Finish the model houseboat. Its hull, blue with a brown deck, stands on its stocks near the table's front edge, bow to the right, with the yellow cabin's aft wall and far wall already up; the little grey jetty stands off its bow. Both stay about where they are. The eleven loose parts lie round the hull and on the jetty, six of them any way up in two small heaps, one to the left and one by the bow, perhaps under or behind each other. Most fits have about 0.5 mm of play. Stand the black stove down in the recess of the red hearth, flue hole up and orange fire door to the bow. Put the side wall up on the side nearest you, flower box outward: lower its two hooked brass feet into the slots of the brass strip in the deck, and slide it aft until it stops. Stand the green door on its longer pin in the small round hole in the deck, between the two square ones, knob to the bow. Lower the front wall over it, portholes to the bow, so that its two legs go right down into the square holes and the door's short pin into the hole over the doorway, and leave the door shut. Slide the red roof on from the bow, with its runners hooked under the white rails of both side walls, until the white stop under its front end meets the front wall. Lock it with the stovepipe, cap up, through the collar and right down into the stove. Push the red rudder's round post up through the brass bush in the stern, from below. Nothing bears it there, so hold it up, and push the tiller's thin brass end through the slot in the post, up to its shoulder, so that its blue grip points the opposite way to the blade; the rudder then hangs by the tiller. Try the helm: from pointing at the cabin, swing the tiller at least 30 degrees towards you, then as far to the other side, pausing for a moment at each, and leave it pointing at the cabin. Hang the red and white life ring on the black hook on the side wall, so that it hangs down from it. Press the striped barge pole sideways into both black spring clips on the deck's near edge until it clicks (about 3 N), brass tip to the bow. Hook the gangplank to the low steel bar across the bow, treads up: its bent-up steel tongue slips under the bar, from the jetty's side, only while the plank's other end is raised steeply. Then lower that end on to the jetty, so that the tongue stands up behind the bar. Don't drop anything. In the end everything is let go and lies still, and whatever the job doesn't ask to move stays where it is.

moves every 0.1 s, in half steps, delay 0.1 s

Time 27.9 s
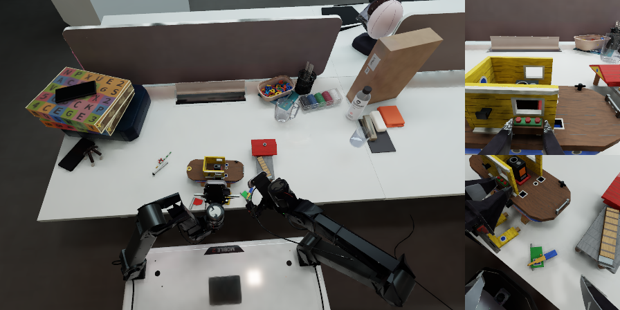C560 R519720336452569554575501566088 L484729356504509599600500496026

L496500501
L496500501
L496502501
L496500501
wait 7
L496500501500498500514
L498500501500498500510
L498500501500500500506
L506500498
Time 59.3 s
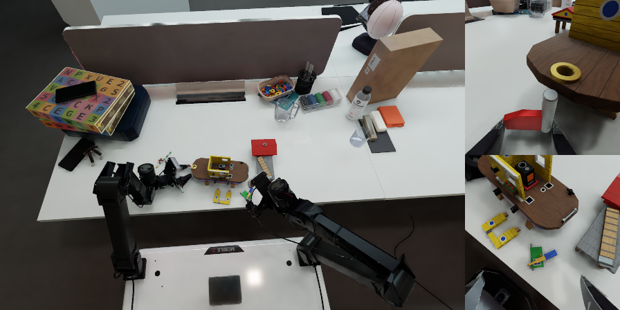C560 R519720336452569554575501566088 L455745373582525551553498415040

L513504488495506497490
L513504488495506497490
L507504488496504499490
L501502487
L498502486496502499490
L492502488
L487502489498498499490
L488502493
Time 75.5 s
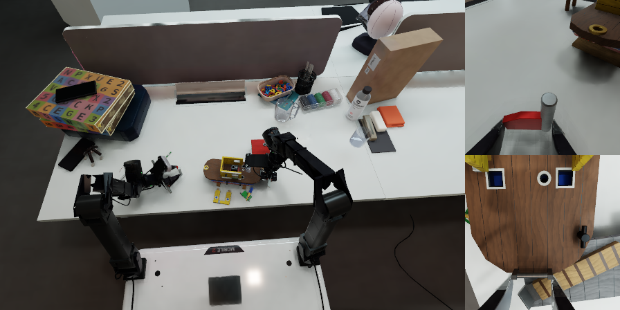C560 R529734360479598501512502599034 L442742370575542551556502417040

R485500506
R488500508
R483500507501498502500
R477500508
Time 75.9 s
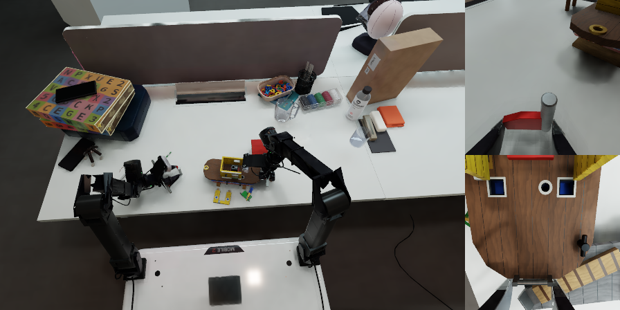C560 R528734360481598501511501599034 L442742370575542551556502417040

R473498508
R469496509502496508500
R463496510503496510500
R461496509503496510500
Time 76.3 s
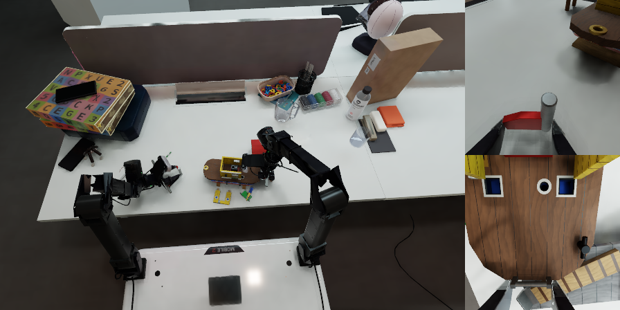C560 R527734361484599500511502599034 L442742370575542551556502417040

R457496510503496512500
R457496510501496512500
R458496507502496514500
R458496507502496514500
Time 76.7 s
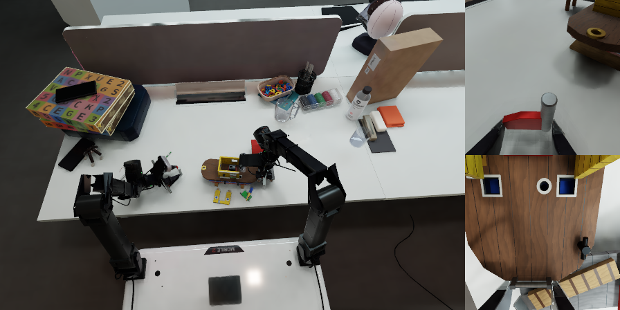C560 R525735362486599500509501600034 L442742370575542551556502417040

R457494508502496514500
R455494509502496514500
R455494509502496514500
R455494509502496514500
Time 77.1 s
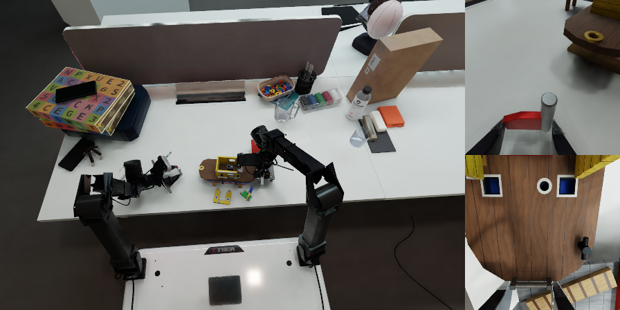C560 R523735362485599500508501600034 L442742370575542551556502417040

R458494507501496512500
R457494508501496512500
R457494508501496512500
R458494506502496514500
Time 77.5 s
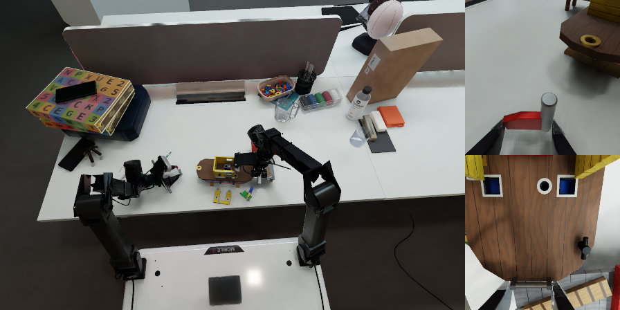C560 R521735363485599500506501600034 L442742370575542551556502417040

R458494506502496514500
R456496506501496512500
R456494506501496512500
R456494506500496515500
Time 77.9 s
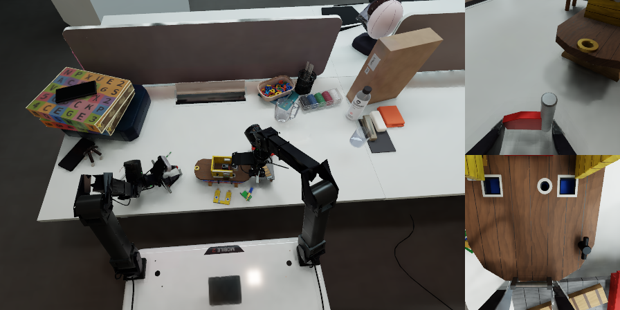C560 R518735364486599500505501600034 L442742370575542551556502417040

R456494506500496515500
R456494506500496515500
R454494507502496514500
R454494507502496514500
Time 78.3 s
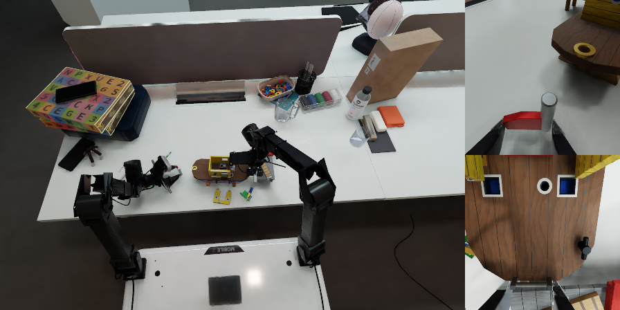C560 R516735364486599499503501600034 L442742370575542551556502417040

R456494506502496514500
R462496504499496513500
R466494503499498513500
R469494502501498512500
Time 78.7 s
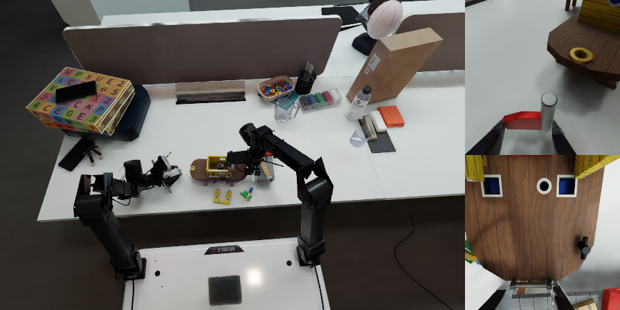C560 R514735365485599499502501600034 L442742370575542551556502417040

R469494502502498514500
R469494502502498514500
R469494502502498514500
R471494502501498512500
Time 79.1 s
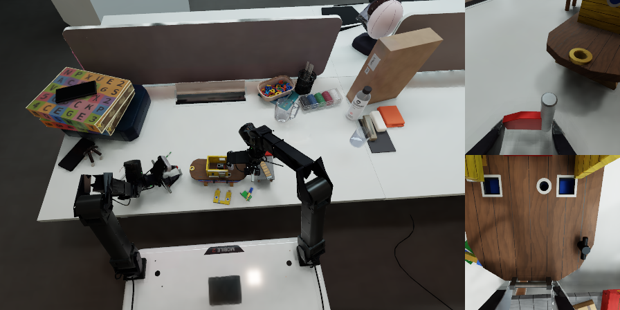C560 R514735365485599499502501600034 L442742370575542551556502417040

R475496501501498512500
R479496500501498510500
R484496500500500508500
R489496499
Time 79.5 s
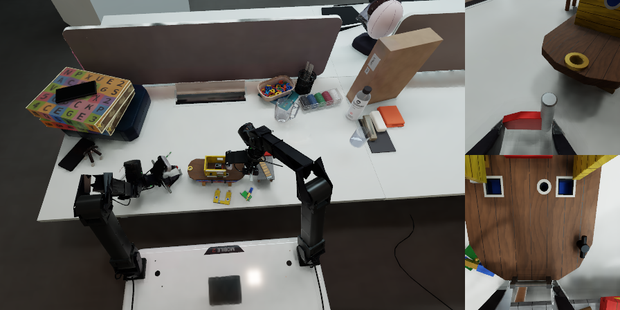C560 R512735365482598500502501600034 L442742370575542551556502417040

R492496500
R492496500
R494498500
R496498499
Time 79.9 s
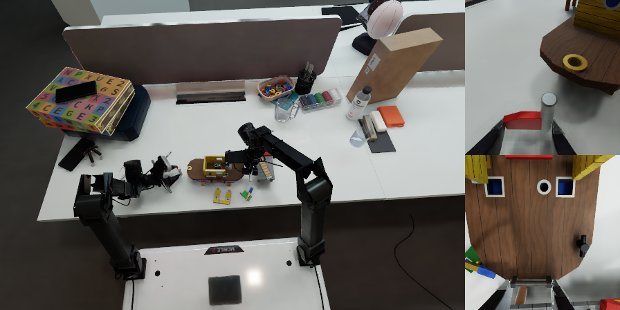C560 R511734365481598500502501600034 L442742370575542551556502417040

R496498499
hold
hold
hold
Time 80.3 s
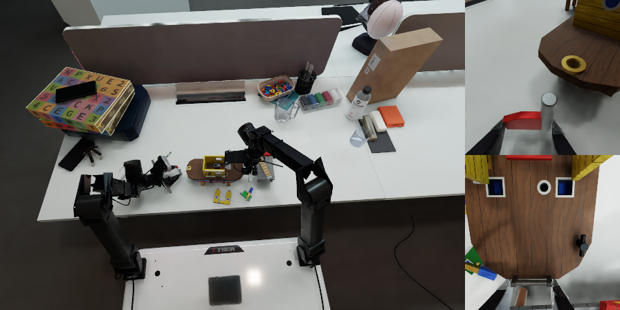C560 R510734365480598500502501600034 L442742370575542551556502417040

hold
R510488499 L508506500
R523476500 L515514500498500499490
R530458488504510501510 L517518501
R537450475510520499510 L518518499
R547470454519542501517 L517516501499500498490
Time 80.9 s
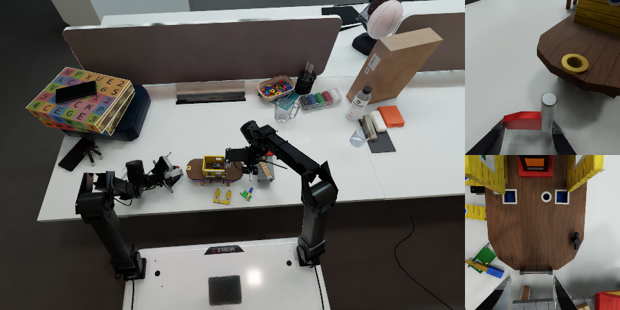C560 R510728364472596502503499600040 L443744370575542552556502417040

R548490443526560505512 L517516501
R545496446527568513529 L513512501
R541494455527572522523 L506506500
R543494459523570529523
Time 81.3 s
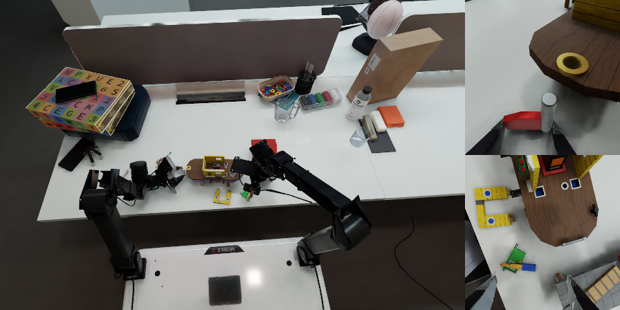C560 R513723349462589523533489594070 L446746371575541552556502417040

R541494460519570536512 L501504498
R539494462514568542507 L502504499
R539494462510566545500 L502504499
R536500488507548525500
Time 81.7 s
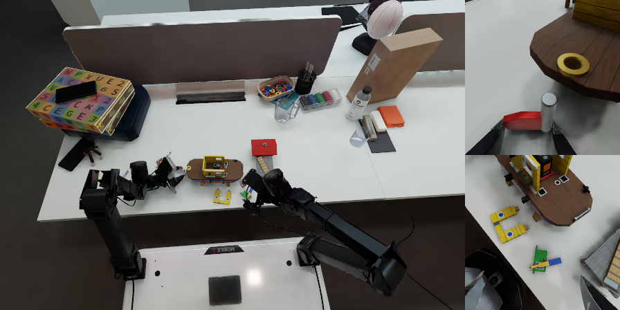C560 R515720336448573545563498577087 L446746371575541552556501417040

R533506514503532503500
R530510525504522491500
R530512525505518488500
R530510525505518488500
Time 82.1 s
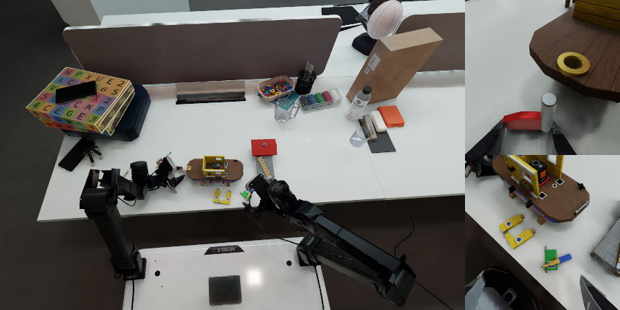C560 R515719333444567550570506571087 L446746371575541552556501417040

R531510522504518486500
R526510518503514489500
R520506511502510491500
R510502507501506496500
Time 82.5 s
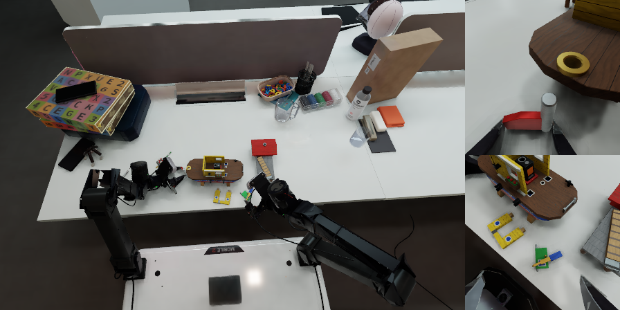C560 R518720336450568553574502567087 L446746371575541552556501417040

R505502505
hold
hold
hold
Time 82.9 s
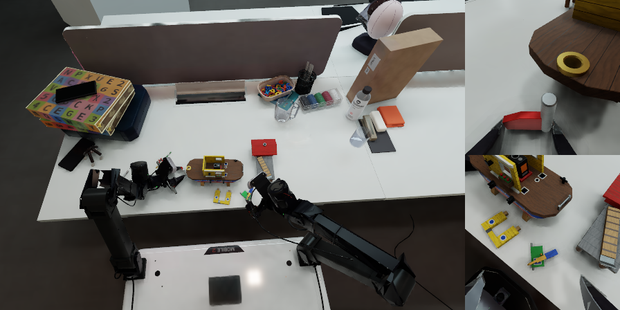C560 R519721336452569554575501566087 L446746371575541552556501417040

hold
L508500500500502500490
L516502498
L518502499500504500490
L511500501
L509498502
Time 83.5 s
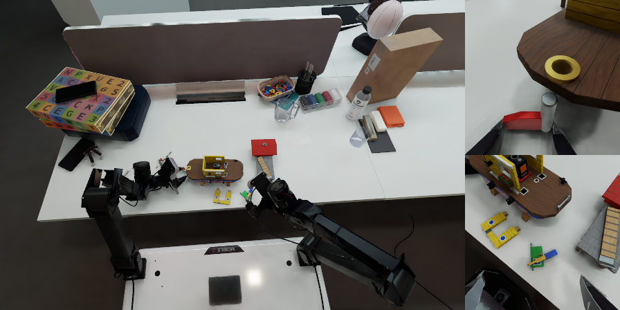C560 R519721336452569555575501566087 L449747370576541550555501416040

L513498501
L515498502
L515498502
L509500502
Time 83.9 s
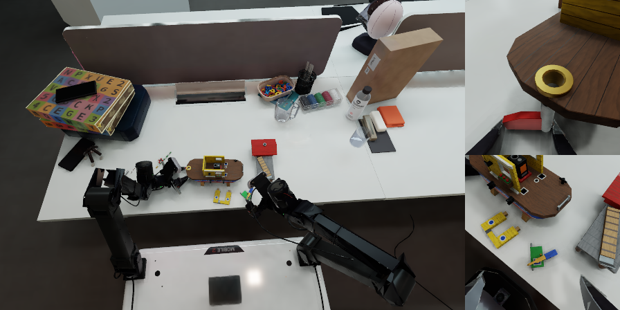C560 R519721336452569555575501566087 L451746370576541550554501416040

hold
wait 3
L498494501
L498490501
L498486501
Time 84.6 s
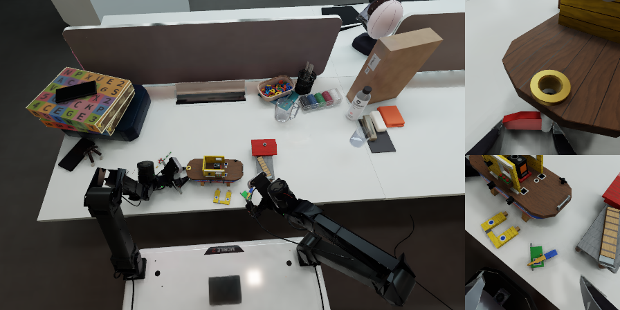C560 R519721336452569555575501566087 L452746370576541550554501416040

L498486501
L500490500
L502492501
L502492501
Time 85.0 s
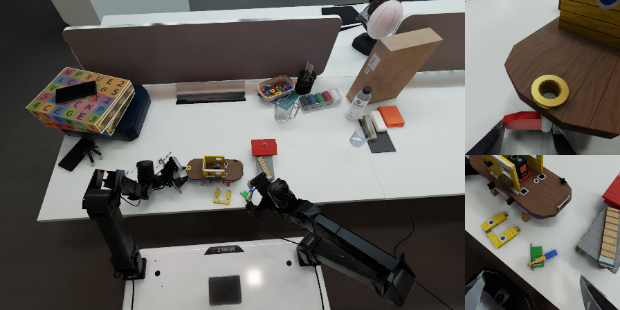C560 R519721336452569555576501566087 L452745370576542550555501416040

L501492502
L501494502
L501494502
L501494502
L501494502
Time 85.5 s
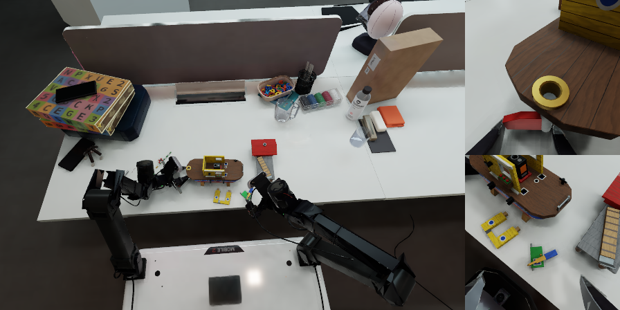C560 R519721336452569555576501566087 L452745370576542550555500416040

L502494501
L502496499
hold
hold
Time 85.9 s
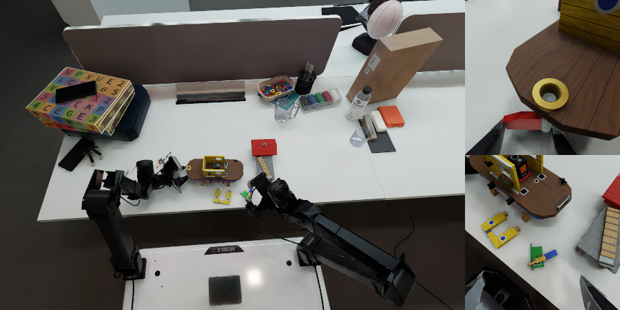C560 R519721336452569555576501566087 L452745370576542550555500416040

hold
L500488500
L500478500
L500474500
L499478498
L499490498
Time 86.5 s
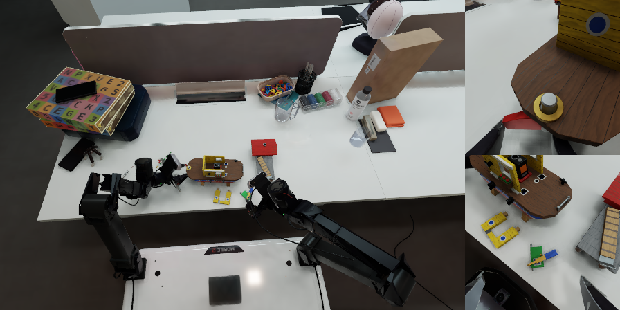C560 R519721336452569555576501566087 L452740371576541550554502416040

hold
hold
hold
R500508506504478478488
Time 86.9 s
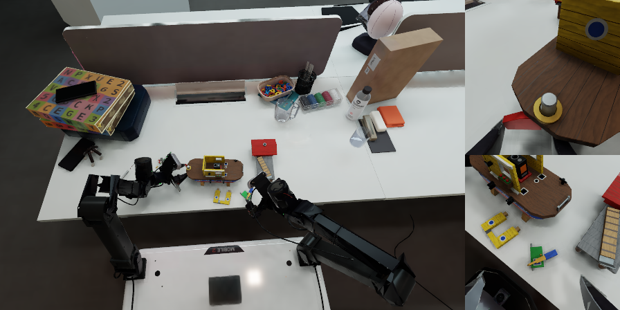C560 R519721336452569555576501566087 L452740370576542550555501416040

R500516515506456455488
R502524514505438443485
R503528512503432443491
R503528510500428448482
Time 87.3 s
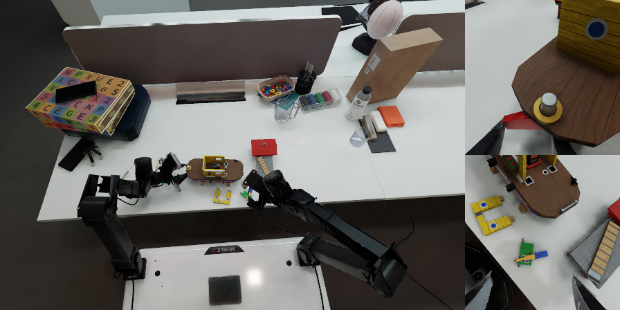C560 R519723340458578546556482581071 L452740370576542550555501416040

R503528510499424451486
R504528507494420456479
R504528507493418458486
R504528505488416466485
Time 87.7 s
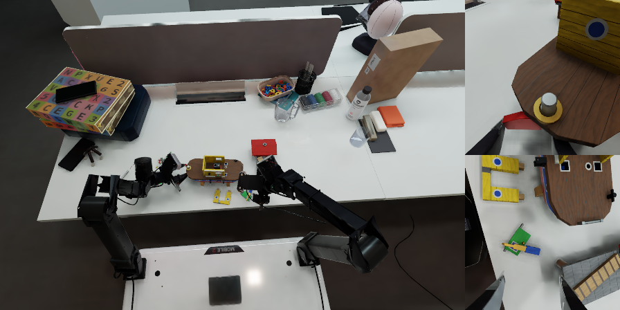C560 R519727345467590528509473596046 L452740370576542550555501416040

R505528505486416471491
R505526503484414480482
R505526503481412485486
R502526501479412493492
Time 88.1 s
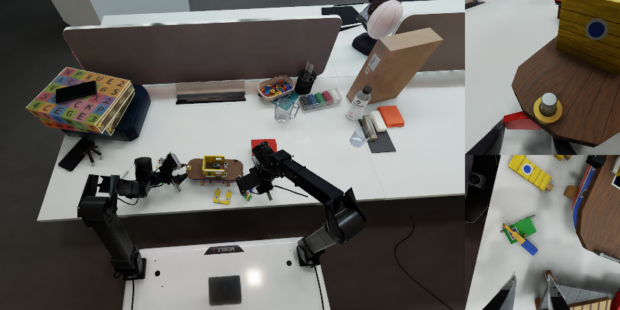C560 R519732349474596507458482589025 L452740370576542550555501416040

R504526499477412498500
R504522499475412507500
R504520499475412513500
R503512489480442512500
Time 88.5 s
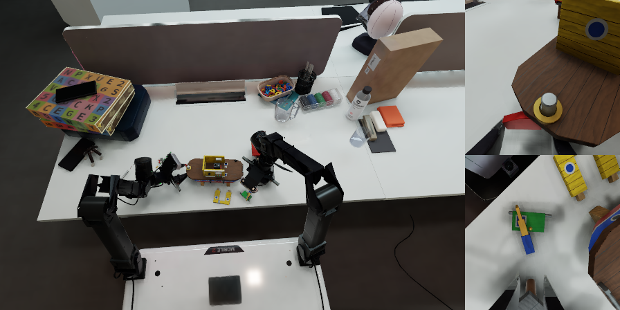C560 R519737354477596484419490558021 L452740370576542550555501416040

R502502479487472506500
R500494479492490502500
R499496482492496502500
R501498481492498500500
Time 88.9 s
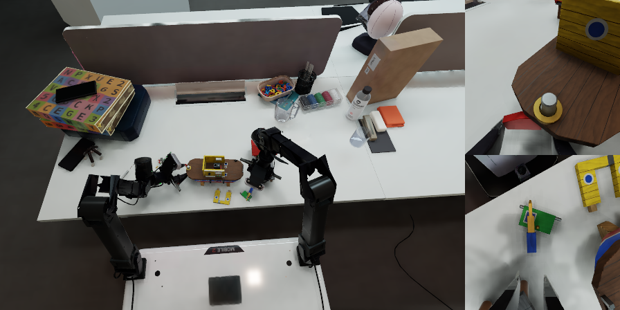C560 R520738355477594476410489543021 L452740370576542550555501416040

R501498481492498500500
R502498485494500500500
R502498491
R501500496
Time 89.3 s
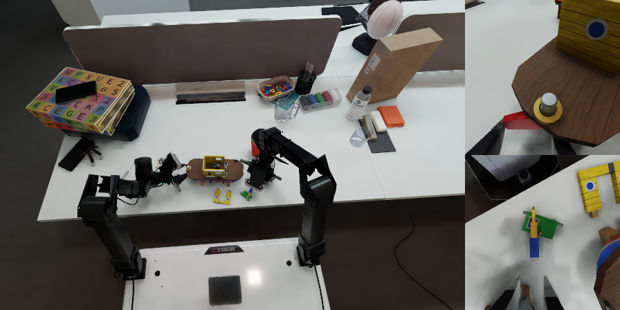C560 R520738353477594474410490543021 L452740370576542550555501416040

hold
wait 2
R496516493509500489500
R490530488517500479500
R488536493523500477500
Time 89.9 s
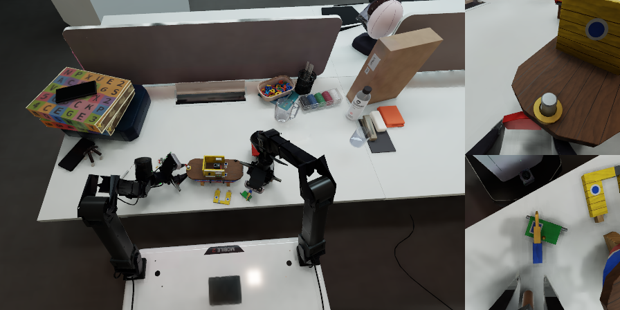C560 R519740351481595474409493542021 L452740370576542550555501416040

R490534503522504481500
R496528507515504487500
R498524507509504493500
R500514508506504498500
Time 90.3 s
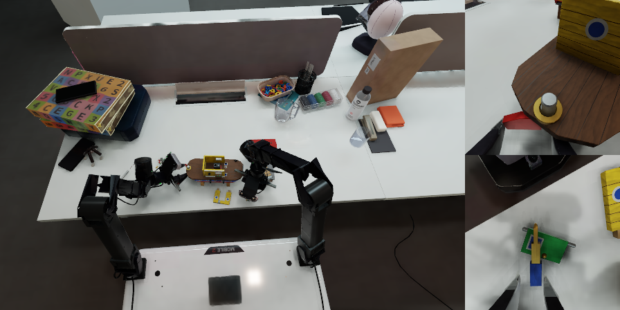C560 R517745349490598483409498541021 L452740370576542550555501416040

R502508506
R500502506504500499480
R500500506504500499480
R500500506504500499490
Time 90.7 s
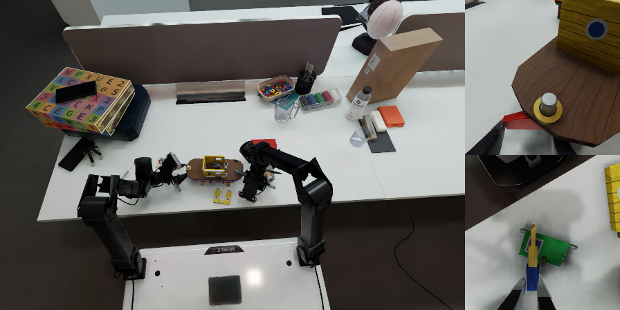C560 R517747349491598484409498542010 L452740370576542550555501416040

R500500506504500499491
R502500506502500499491
R502484506
R502468506
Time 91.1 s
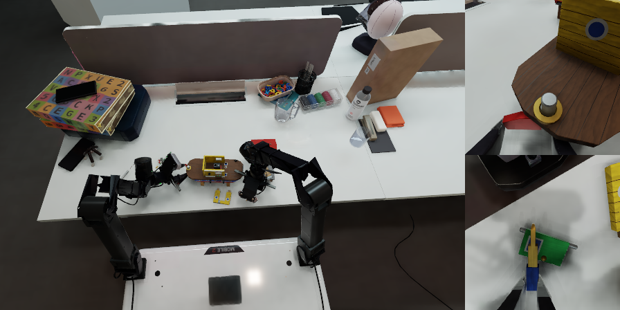C560 R517747350491598484409498542010 L452740370576542550555501416040

R501458502
R501456498
R503472495
R501488496
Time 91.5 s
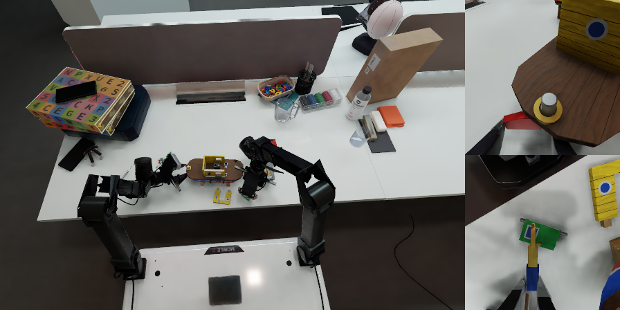C560 R517740351491599485409498542010 L452740370576542550555501416040

R501498496
hold
hold
R474488491501530496491
R447478482503560489491
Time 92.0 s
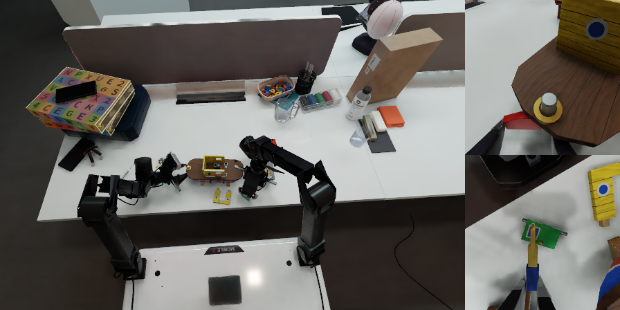C560 R517739350491599485410499544010 L452740370576542550555501416040

R430472480505578488491
R433474483503586489491
R436476487504588491491
R436480487504588493491
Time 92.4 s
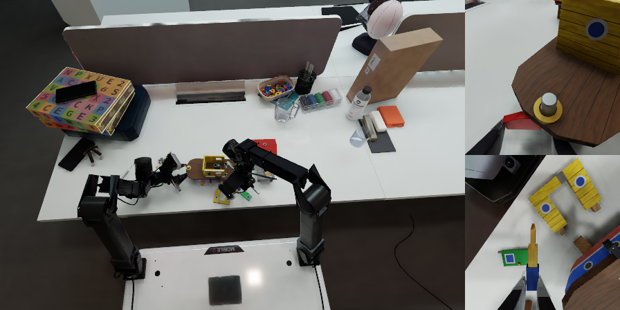C560 R504734347493599492437502578010 L452740370576542550555501416040

R435482489505588495491
R433482492505588496491
R434482494504588501491
R434482494505588503491
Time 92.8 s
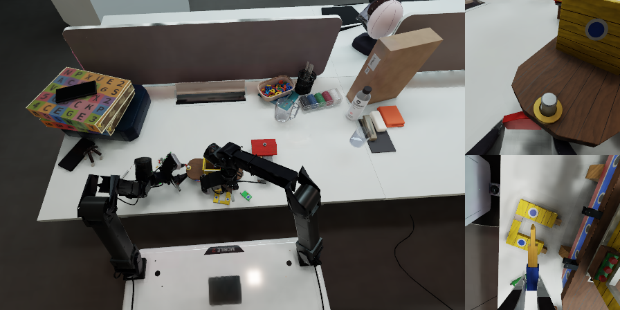C560 R492730344494600499484500599010 L452740370576542550555501416040

R433484498505586503491
R432486500505586505491
R433488506505586509491
R433488513505586511491
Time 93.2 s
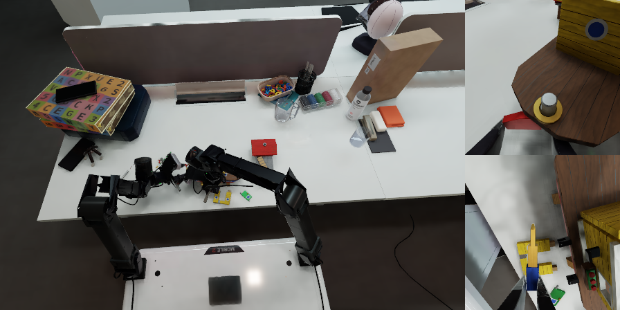C560 R478727343493600506535497594010 L452740370576542550555501416040

R431498534504586513491
R431508550504586513491
R461510538502556508491
R488504518501526504491
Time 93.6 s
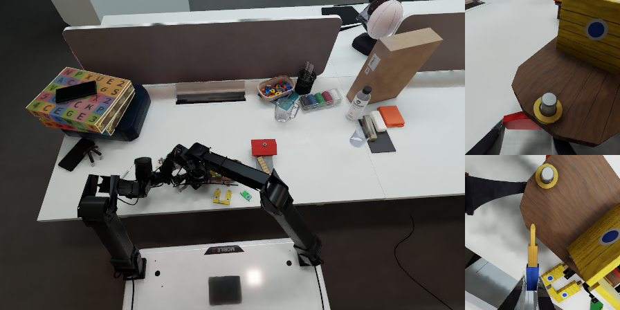C560 R466727349491599512576499565010 L452740370576542550555501416040

R500498506501508502491
R498498507
R498498507
R497498505
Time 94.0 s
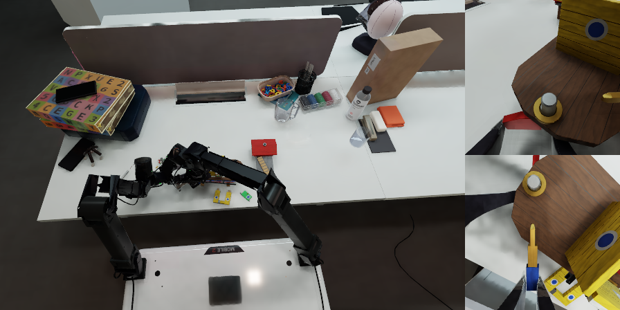C560 R465728350491599512580500560010 L452740370576542550555501416040

R497498505
R497498505
R499498502
hold
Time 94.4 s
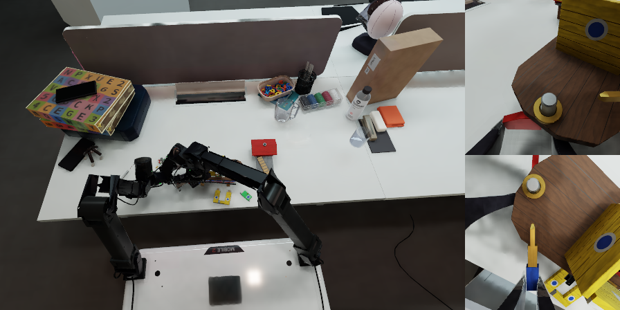C560 R465728350491599513580500560010 L452740370576542550555501416040

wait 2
L500502500505500495506
L499504498507500488500
L499504498508500485500
L501504498508500485500
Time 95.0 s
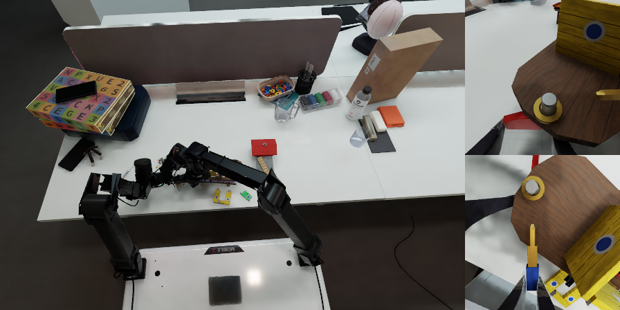C560 R465728350491599513580500560010 L452739370578537551554501416041

L502500499508500485500
L502500499510500485500
L500502500510500485500
L500502500508498485500
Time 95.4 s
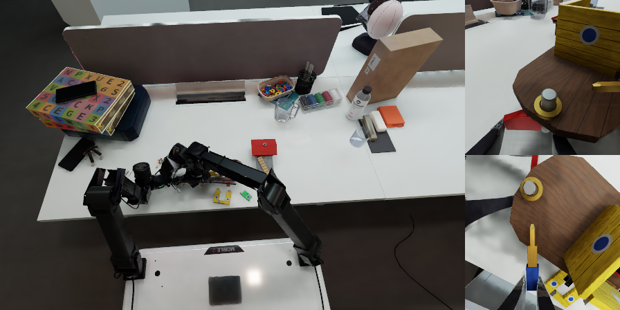C560 R465728350491599513580500559010 L452740370581526552554501416041

L498502501509498487500
L498502501509498487500
L498502501506498490500
hold
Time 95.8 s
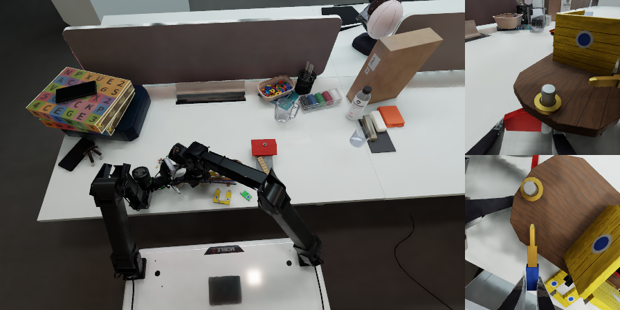C560 R465728350490599513580500560010 L452739370583516553553501415041

L496502501
L496504501
L496506501
L497504503
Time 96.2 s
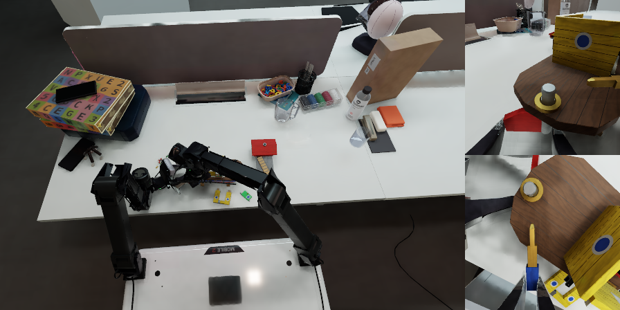C560 R465728350490599513580500560010 L452739370584514553553501415041

L497504503
L497504503
R495504504502502499491 L497502503499496504490
R490508507 L497502503498498507490
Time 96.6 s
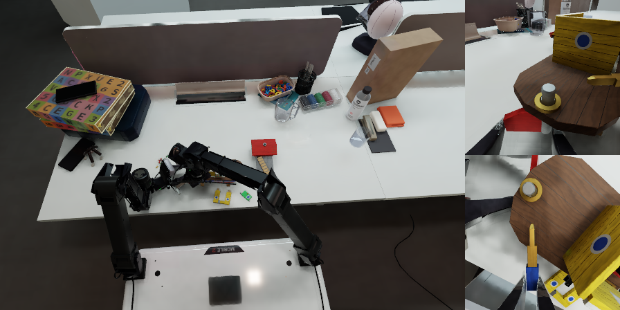C560 R465728350490599513580500559010 L452739370584514553554500416041

R490508507 L496502501497498505490
R493514506501504498491 L496502501497498505490
R493514506501506498491 L498502499495500505490
R493514506 L498502499495500505490
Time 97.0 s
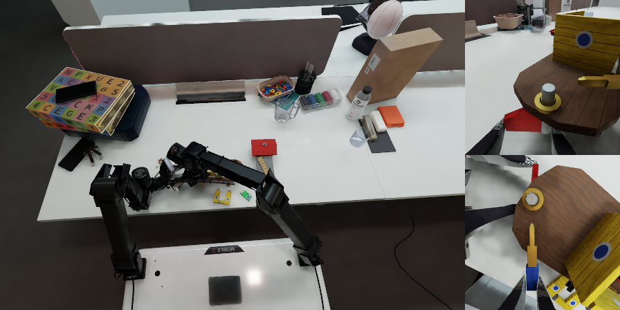C560 R463728352490598516581499558010 L452739370583517553554501416040

R491516507501504498491
R492516508501504498491
R493514506
R497510503
